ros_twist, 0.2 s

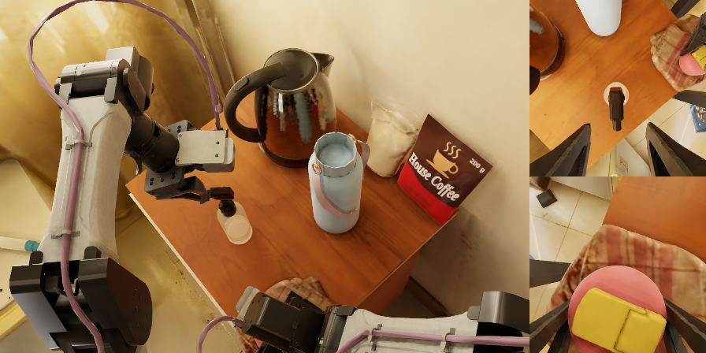R 167 70 36, 27 38 -88, 80 -60 -1, 69. L 373 140 216, -6 -37 -93, -99 13 2, 47. Camera 5 -3 862, 48 6 -87, -11 -98 -13

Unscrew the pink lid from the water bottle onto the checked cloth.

right_twist: {linear: {x: -0.001, y: -0.003, z: -0.002}, angular: {x: 0.01, y: 0.01, z: -0.01}}
right_gripper: {position: 0.056}
left_twist: {linear: {x: 0.000, y: 0.000, z: 0.000}, angular: {x: 0.00, y: 0.00, z: 0.00}}
left_gripper: {position: 0.046}
